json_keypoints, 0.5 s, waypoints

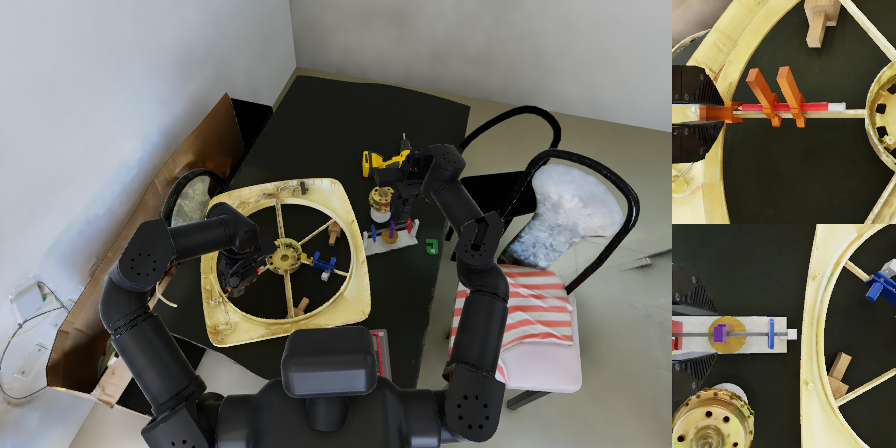R 626 -230 170, -5 17 -98, 98 21 -1, 36. L 417 296 111, 8 43 -90, -75 -57 -34, 14. Camera -105 -22 1185, 57 -1 -82, -4 -100 -2
{"right": {"points": [631.0, -251.0, 288.2, 598.0, -236.2, 170.3, 653.1, -224.4, 169.9]}, "left": {"points": [407.5, 245.3, 219.6, 404.6, 286.6, 105.7, 429.9, 306.0, 117.2]}}

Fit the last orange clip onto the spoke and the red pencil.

{"right": {"points": [630.9, -251.1, 288.1, 597.4, -236.2, 170.2, 653.8, -224.3, 169.8]}, "left": {"points": [438.5, 268.4, 230.7, 418.4, 296.1, 115.3, 434.1, 308.3, 117.2]}}
